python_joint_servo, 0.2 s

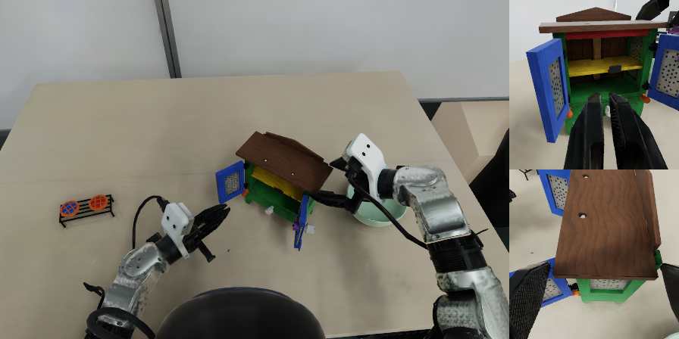R joints -62 -61 25 19 42 38 58, 387 -147 182, 48 72 -51, 83 -56 0, 81. L joints -23 28 -9 -4 -30 10 -32, 351 40 140, 64 -77 7, -77 -64 1, 7. Camera 19 2 671, 63 -3 -78, -2 -100 2
right.servo_j([-1.082, -1.063, 0.436, 0.331, 0.726, 0.658, 1.015])
right.gripper.move(0.081)
left.servo_j([-0.409, 0.483, -0.154, -0.067, -0.529, 0.172, -0.562])
left.gripper.move(0.007)

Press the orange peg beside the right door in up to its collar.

right.gripper.move(0.082)
left.servo_j([-0.446, 0.392, -0.258, 0.044, -0.433, 0.094, -0.559])
left.gripper.move(0.000)
